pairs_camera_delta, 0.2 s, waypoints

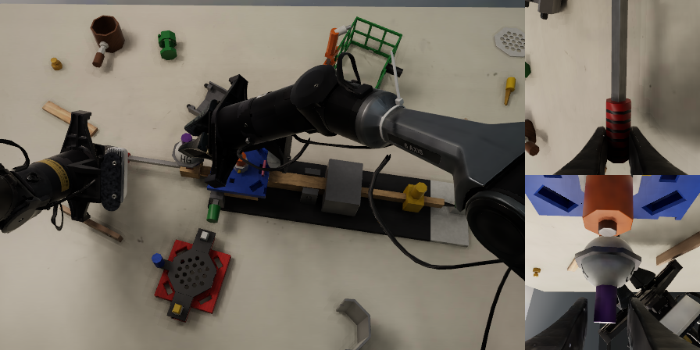R -99 -49 675, -77 16 62, -17 89 -43, 30. L -244 -29 757, 27 -27 92, -12 94 31, 16. Camera 705, 1 -44 -90

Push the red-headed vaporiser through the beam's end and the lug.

R: position x=+34 y=-6 z=-22 rotation rx=+3.4 ry=+0.5 rz=-2.2 grip=+40 | L: position x=+0 y=+0 z=+0 grip=-2
